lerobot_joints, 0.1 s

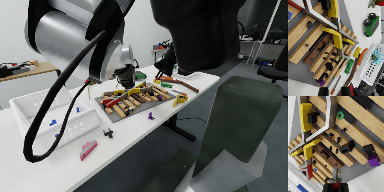R joints -22 -58 61 -133 -4 57 58, 205 -107 150, 38 33 -86, -79 -36 -49, 10. L joints -1 49 -33 -128 33 33 4, 226 89 178, 41 -61 -68, 50 -48 73, 16. Camera -295 509 447, 62 -62 -48, -70 -71 0
{"right_j1.pos": -22.0, "right_j2.pos": -57.7, "right_j3.pos": 60.8, "right_j4.pos": -133.5, "right_j5.pos": -4.0, "right_j6.pos": 56.9, "right_j7.pos": 57.5, "right_grip.pos": 11, "left_j1.pos": -1.1, "left_j2.pos": 48.9, "left_j3.pos": -33.3, "left_j4.pos": -127.6, "left_j5.pos": 32.9, "left_j6.pos": 33.4, "left_j7.pos": 3.6, "left_grip.pos": 18}

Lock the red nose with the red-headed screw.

{"right_j1.pos": -22.4, "right_j2.pos": -55.6, "right_j3.pos": 60.3, "right_j4.pos": -132.5, "right_j5.pos": -4.3, "right_j6.pos": 57.0, "right_j7.pos": 58.6, "right_grip.pos": 0, "left_j1.pos": 1.5, "left_j2.pos": 45.1, "left_j3.pos": -30.8, "left_j4.pos": -128.7, "left_j5.pos": 32.5, "left_j6.pos": 36.4, "left_j7.pos": 2.6, "left_grip.pos": 17}
